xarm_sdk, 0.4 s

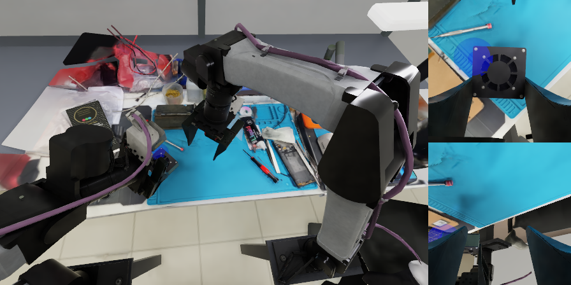R 278 -20 97, -13 9 -99, -62 -79 1, 76. L 236 102 93, 54 -57 -62, -72 -69 0, 63. Camera 56 4 543, 46 -11 -88, -11 -99 6
right.set_servo_cartesian([278.1, -20.3, 96.9, 179.3, 9.3, -38.1])
right.set_gripper_position(739)
left.set_servo_cartesian([236.1, 102.1, 92.6, 180.0, -51.9, -46.2])
left.set_gripper_position(616)

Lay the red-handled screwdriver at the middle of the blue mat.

right.set_servo_cartesian([260.9, -111.7, 95.8, 182.3, 0.5, 0.3])
right.set_gripper_position(746)
left.set_servo_cartesian([227.0, 215.3, 85.6, 179.5, -51.8, -48.3])
left.set_gripper_position(216)
